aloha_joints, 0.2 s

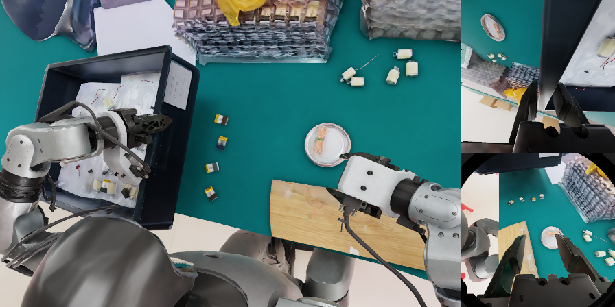R joints 8 -57 -27 -38 35 31 70, 188 -147 158, 26 77 -58, 94 -33 -1, 49. L joints -99 96 -66 -13 9 -57 -59, 259 156 213, 37 -27 -89, 8 96 -26, 20. Camera 150 -172 703, 11 36 -93, 9 -93 -35
[-1.721, 1.667, -1.159, -0.232, 0.162, -0.988, -1.032, 0.24, 0.143, -0.999, -0.476, -0.655, 0.603, 0.548, 1.215, 0.60]

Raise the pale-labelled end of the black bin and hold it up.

[-1.728, 1.668, -1.148, -0.218, 0.158, -0.986, -1.026, 0.00, 0.138, -1.004, -0.480, -0.660, 0.604, 0.548, 1.215, 0.59]
